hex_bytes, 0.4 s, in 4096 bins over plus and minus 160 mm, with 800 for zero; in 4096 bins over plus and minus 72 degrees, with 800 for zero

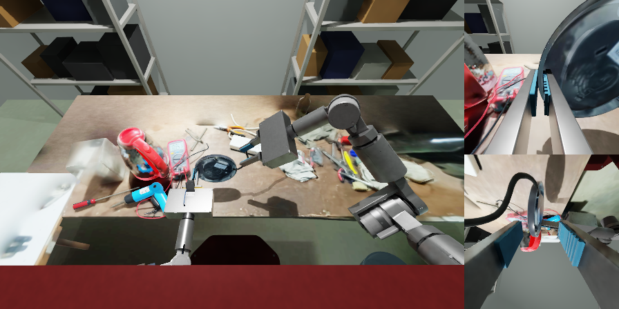R 34 511 323, -71 70 1, -1 0 -100, 45. L -141 615 316, 0 18 98, 100 0 1, 6. Base. Head 0 57. Camera 736, -1 84 54, 100 1 0

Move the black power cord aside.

80080080080080080061A8648267A27FB920814FFF800800800800800
